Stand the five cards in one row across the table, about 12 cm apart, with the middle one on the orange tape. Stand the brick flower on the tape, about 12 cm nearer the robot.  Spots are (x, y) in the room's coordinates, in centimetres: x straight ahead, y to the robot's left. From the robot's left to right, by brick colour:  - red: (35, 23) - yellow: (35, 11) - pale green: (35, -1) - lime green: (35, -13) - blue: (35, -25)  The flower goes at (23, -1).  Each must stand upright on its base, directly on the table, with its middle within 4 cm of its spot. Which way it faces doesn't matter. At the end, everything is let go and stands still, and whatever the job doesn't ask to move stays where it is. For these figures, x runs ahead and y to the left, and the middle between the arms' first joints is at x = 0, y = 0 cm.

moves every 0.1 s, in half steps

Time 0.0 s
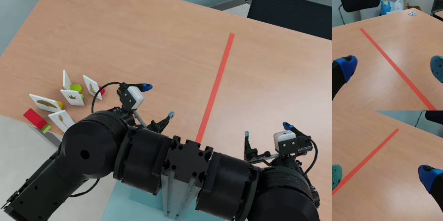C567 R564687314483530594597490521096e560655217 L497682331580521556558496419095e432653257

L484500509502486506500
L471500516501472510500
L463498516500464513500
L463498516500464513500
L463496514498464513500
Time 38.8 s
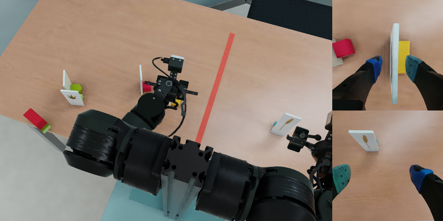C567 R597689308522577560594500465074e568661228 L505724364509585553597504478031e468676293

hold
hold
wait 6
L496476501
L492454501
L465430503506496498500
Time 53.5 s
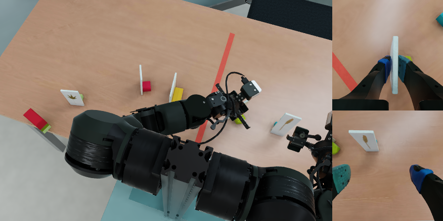C567 R597689308522577560594500465074e568661228 L561724346554576536551505414005e487668308

L502510499
L502504499500502500529
L502502499500502500529e501494508
L502500499500502500521
hold
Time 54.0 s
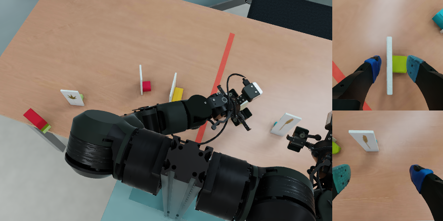C567 R597689308522577560594500465074e568661228 L563725345555576534549504413032e487667308

L496500506
L497500503
hold
hold
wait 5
L494478502500496500500
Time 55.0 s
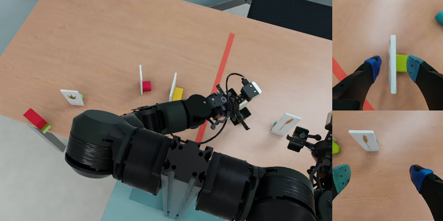C567 R597689308522577560594500465074e568661228 L562725346554576535550505413032e486668308

L490456501500494500500
L469440502500482500500
L448436502500472500500
L435448502499466498500
L435460502499466498500
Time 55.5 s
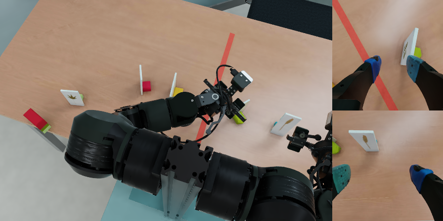C567 R597689308522577560594500465074e568661228 L550713347544577546567506426032e476669309

L457480497497478499500
L454486500499476498500
L441486505500468500500
L454492502498478501500
L454490502498478501500e484516465
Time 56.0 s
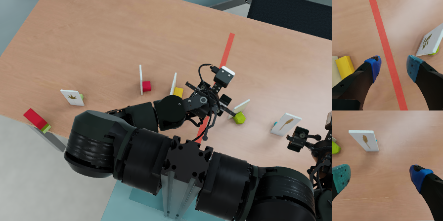C567 R597689308522577560594500465074e568661228 L537709349532577555582507443032e468671307

L438490503498468501500e483520455
L456498495495476497500
L455498498497476499500
L436494504498468501500
L451496504498476501500e498514454
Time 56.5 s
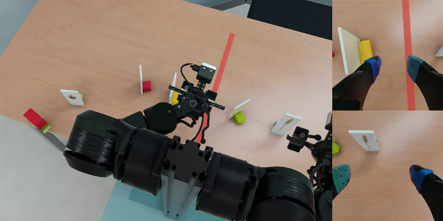C567 R597689308522577560594500465074e568661228 L523708350517578560593507464032e465674298

L452498501496476499500
L443496500496470499500
L451496504498476501500e507510456
L449498500497474499500e508508455
L439498499495468497500
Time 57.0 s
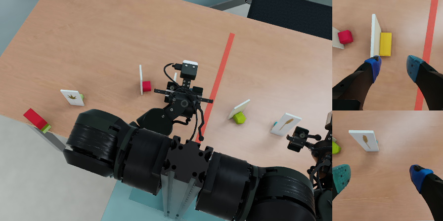C567 R597689308522577560594500465074e568661228 L511707351504579561599507485032e466677289

L448498500497476499500
L446498503498476501500
L434498505498470501500e514504460
L441498505497474499500e519504460
L441502500496476499500
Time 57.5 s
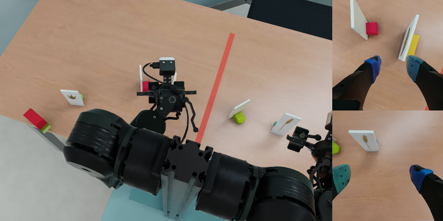C567 R597689308522577560594500465074e568661228 L497706352490580559600507507032e467677282

L431502502498472501500
L434502503498474501500e515500474
L430504504498474501500e523500474
L429506502497472499500
L425506503498472501500
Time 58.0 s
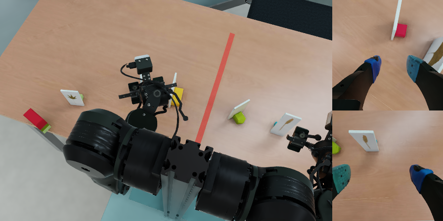C567 R597689308522577560594500465074e568661228 L480707354477581554595507529032e469677278

L425506503498472501500e513500496
L423508504496472499500e518500498
L431508502496472499500
L430508504498472501500
L426508505497470499500
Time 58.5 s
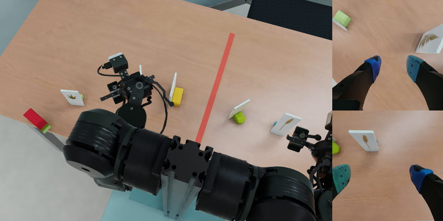C567 R597689308522577560594500465074e568661228 L463708355466582546586507551032e470677279

L432508503498472501500e513500515
L434506505498472501500e521500520
L435510502497468497500
L448508502497474499500
L444506503498472501500
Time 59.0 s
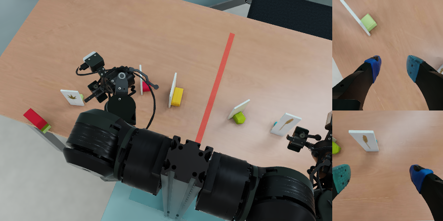C567 R597689308522577560594500465074e568661228 L447710356457583535571508570032e472677285

L436510504497466499500e519496540
L428508505497460499500e525492551
L440510503499458496500
L448510502499460496500
L451506504497464499500
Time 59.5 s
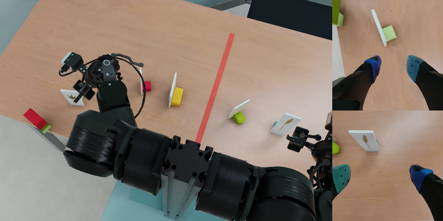C567 R597689308522577560594500465074e568661228 L432711357448584518545508589032e475675296

L467504502498476501500e525484544
L480506502499478498500
L485510499499478496500
L481506500499480496500
L487506500499484496500
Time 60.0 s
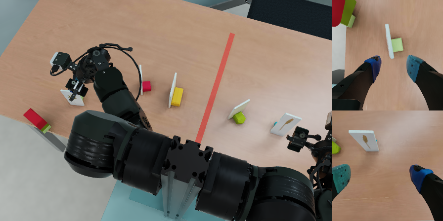C567 R597689308522577560594500465074e568661228 L425712357446584508528509596032e479671306

L494504500499490498500
L494504500499488498500
L491506499499482498500e524470541
L490506501501478497500
L497508503501482496500
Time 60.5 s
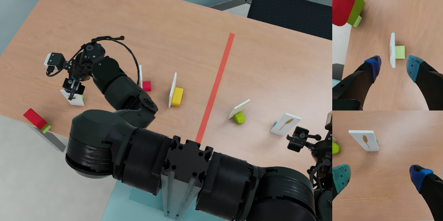C567 R597689308522577560594500465074e568661228 L422712357445583500514509599032e483665314

L503506501499490496500
L504504501
L502502499
L501504497
L501504497
hold
L501502497
L501502497
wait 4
L489526497
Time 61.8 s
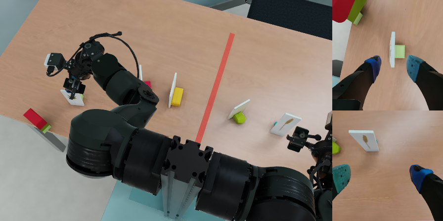C567 R597689308522577560594500465074e568661228 L422713358446584499511508599032e483663317

L476552497
L470564493
L472562492
L480550496
L485538494
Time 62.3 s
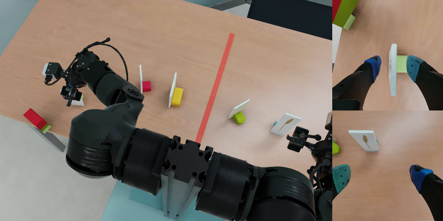C567 R597689308522577560594500465074e568661228 L416725357446584499511508599032e475663318

L492520496499502498468
L497510497499502498468
L500502500500502500481
hold
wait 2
L500486500
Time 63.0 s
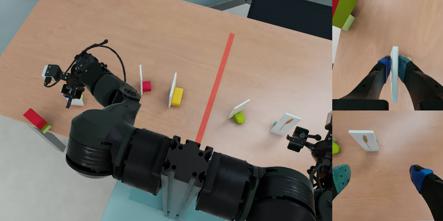C567 R597689308522577560594500465074e568661228 L415727357446584498511509599005e474664318

L499468498
L498444501
L497430503
L496452506
L498478507
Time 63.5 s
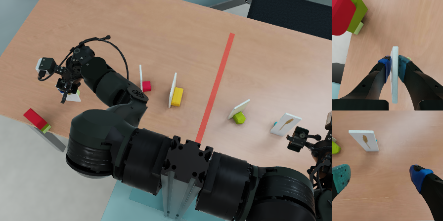C567 R597689308522577560594500465074e568661228 L415716356446584498511509599005e478664317

L501496502
hold
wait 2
L515496495500516500496
L530494490500534500496
L541496483500540500496
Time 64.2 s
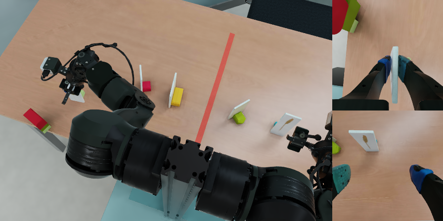C567 R597689308522577560594500465074e568661228 L419716356448585507526508596005e482666312

L538492481499538503496
L539490483501538502496
L546492487501540502496e497540415
L550492486501540502496e469548399
L549492484497544505496
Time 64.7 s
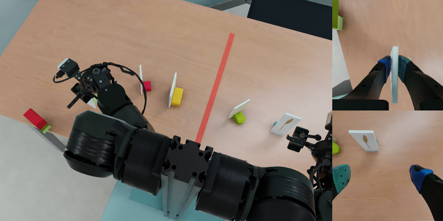C567 R597689308522577560594500465074e568661228 L432715353454585525558508581005e484673295

L553488489499542504496
L564488496501542504496
L573488499499540503496
L573488499498538501496
L552490504500526500496e474504471
